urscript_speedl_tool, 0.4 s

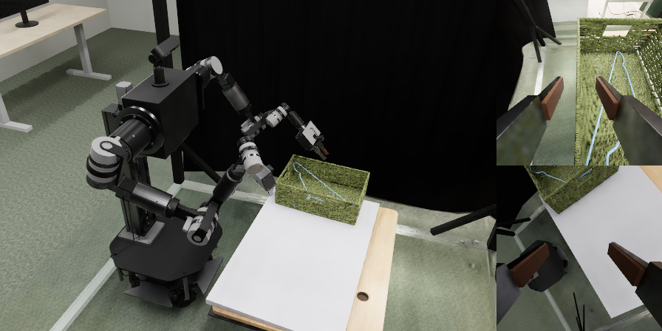R 62 1002 1323, 24 89 39, 58 19 -79, 73. L 365 1140 1755, 65 71 -29, -40 0 -92, 40. Base. Camera 1326, 0 56 83, 100 0 0

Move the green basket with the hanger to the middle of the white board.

speedl(in_tool([0.000, 0.000, 0.000, 0.00, 0.00, 0.00]), a=5) # right
rq_move(1) # right
speedl(in_tool([-0.016, 0.001, 0.036, -0.01, 0.01, 0.00]), a=5) # left
rq_move(144) # left
set_base([0.000, 0.000, 0.000])
